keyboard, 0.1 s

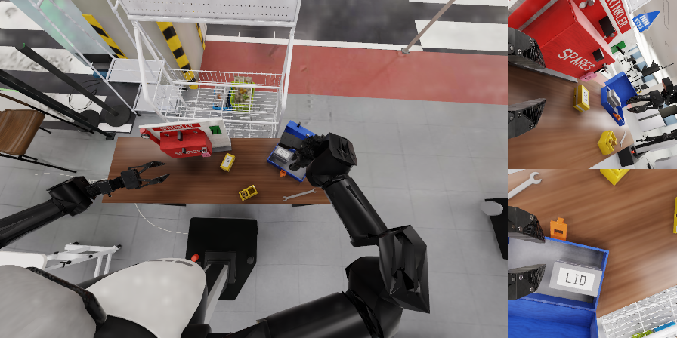R 180 707 219, -17 98 9, 35 -3 94, 30. L -398 705 185, 89 26 37, 24 41 -88, 43. Camera 854, 0 97 26, 100 0 0

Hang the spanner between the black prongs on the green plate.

R> d7 f3 s14 q3 l1 x1
